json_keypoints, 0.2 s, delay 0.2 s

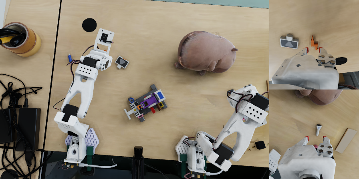R 173 -285 114, 16 -17 -97, 47 -85 23, 34. L 284 139 38, 39 -7 -92, 22 97 2, 24. Camera 101 17 669, 12 1 -99, 7 -100 0
{"right": {"points": [153.6, -264.4, 230.6, 160.0, -262.3, 107.8, 185.6, -308.4, 120.3]}, "left": {"points": [237.0, 147.1, 148.3, 288.6, 160.3, 38.6, 278.8, 117.4, 37.6]}}

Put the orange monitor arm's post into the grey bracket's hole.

{"right": {"points": [109.2, -328.2, 212.2, 131.5, -330.5, 91.2, 113.0, -380.9, 101.1]}, "left": {"points": [236.1, 145.9, 147.1, 287.4, 159.2, 37.2, 277.5, 116.3, 36.2]}}
